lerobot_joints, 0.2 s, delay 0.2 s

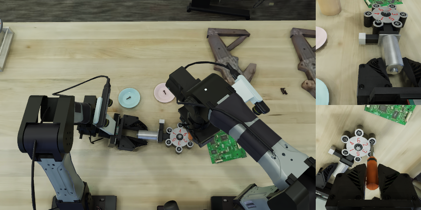R joints 39 88 81 -84 0 97, 198 -83 137, -2 -2 -100, -85 -53 3, 20. L joints -1 114 42 -31 72 103, 229 65 14, -8 -95 -30, -100 8 1, 29. Camera -14 7 893, 38 1 -93, 1 -100 -1
{"right_j1.pos": 38.6, "right_j2.pos": 88.3, "right_j3.pos": 80.6, "right_j4.pos": -83.8, "right_j5.pos": 0.3, "right_j6.pos": 96.9, "right_grip.pos": 21, "left_j1.pos": -0.7, "left_j2.pos": 114.4, "left_j3.pos": 42.1, "left_j4.pos": -30.8, "left_j5.pos": 72.1, "left_j6.pos": 103.4, "left_grip.pos": 31}

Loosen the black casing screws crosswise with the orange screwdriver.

{"right_j1.pos": 37.8, "right_j2.pos": 86.3, "right_j3.pos": 78.5, "right_j4.pos": -82.4, "right_j5.pos": -1.3, "right_j6.pos": 104.4, "right_grip.pos": 0, "left_j1.pos": -0.7, "left_j2.pos": 114.4, "left_j3.pos": 42.1, "left_j4.pos": -30.8, "left_j5.pos": 72.1, "left_j6.pos": 103.4, "left_grip.pos": 0}
